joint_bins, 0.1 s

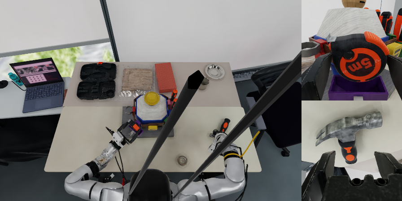R joints -56 -92 76 18 -49 -24 24, 303 -390 56, 51 -32 -80, 61 79 7, 53. L joints -27 71 -58 -15 -56 -41 2, 305 83 169, 72 -68 16, -68 -73 -2, 63. Camera -2 0 981, 49 -1 -87, -1 -100 0

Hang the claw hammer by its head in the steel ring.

130 129 128 130 124 130 125 164 128 128 128 128 128 128 128 68
